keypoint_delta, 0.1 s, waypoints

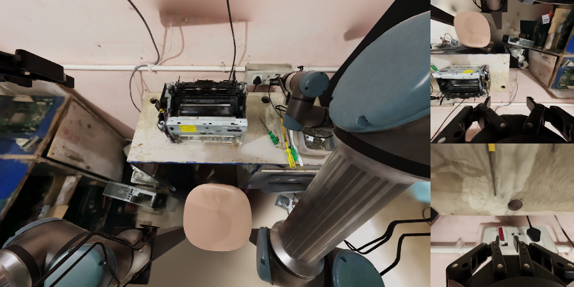R 304 540 596, 2 65 76, -100 0 2, 38. L -358 238 264, 0 89 46, -100 -1 2, 88. Camera 651, -1 90 44, 100 1 0

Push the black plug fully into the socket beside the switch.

R482508500524498499477499500
